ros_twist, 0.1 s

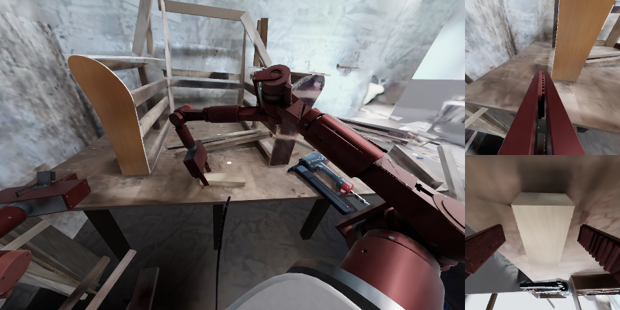R 589 -277 38, -18 -30 -93, 82 -57 2, 88. L 658 153 172, 91 -32 -25, -33 -95 0, 0. Base. Head -36 33. Camera 86 -31 508, 67 -52 -53, -58 -81 6

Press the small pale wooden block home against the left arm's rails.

right_twist: {linear: {x: -0.008, y: -0.005, z: -0.014}, angular: {x: 0.02, y: 0.01, z: 0.02}}
right_gripper: {position: 0.087}
left_twist: {linear: {x: 0.000, y: 0.000, z: 0.000}, angular: {x: 0.00, y: 0.00, z: 0.00}}
left_gripper: {position: 0.000}
cmd_vel: {linear: {x: 0.000, y: 0.000}, angular: {z: 0.00}}
head: {pan: 0.00, tilt: 0.00}
